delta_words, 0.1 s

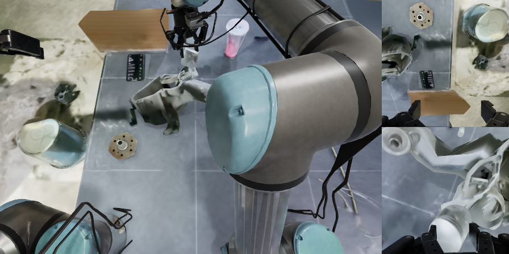R -8 590 536, 7 98 -17, -93 0 -37, 51. L -348 336 301, -2 87 49, -100 -2 -1, 87. Camera 749, 0 92 38, 100 0 0

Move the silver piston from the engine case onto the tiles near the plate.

R left 2 up 7 away 2 tipaway 0 close 40
